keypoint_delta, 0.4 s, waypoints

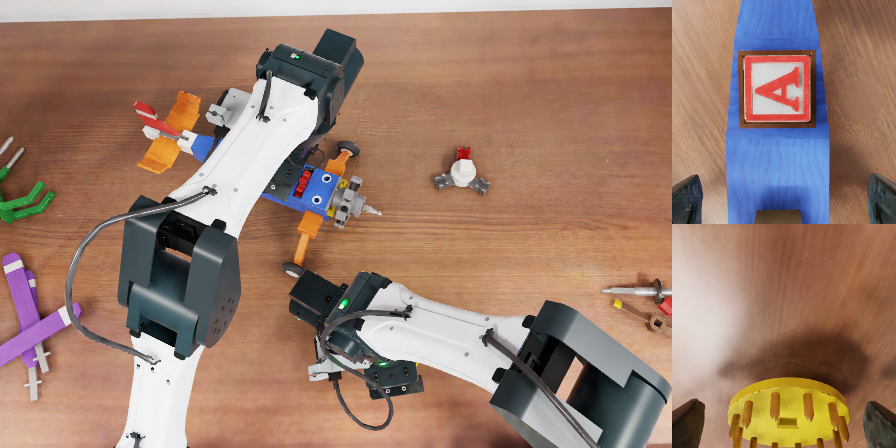R 79 876 144, 25 97 4, -14 0 99, 77. L -96 788 395, -34 93 14, 37 -1 93, 81. Camera 904, -1 93 36, 100 1 0

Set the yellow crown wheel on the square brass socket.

R503503503500500493503500503 L500500500502500504498500496
